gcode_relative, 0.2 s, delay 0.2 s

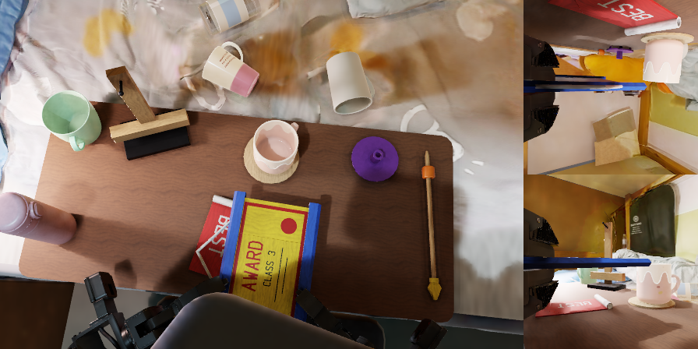R 161 -45 170, 65 76 -1, 0 -2 -100, 13. L 167 92 172, 60 -80 8, 0 10 99, 13. Camera 164 24 925, 26 3 -97, 10 -99 0

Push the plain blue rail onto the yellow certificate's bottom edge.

T1 G91 G1 X0.4 Y0.5 Z-0.4 A-0.2 B0.0 C-0.1 S34.5
T2 G91 G1 X0.0 Y0.2 Z-0.9 A0.2 B0.0 C0.1 S0.0
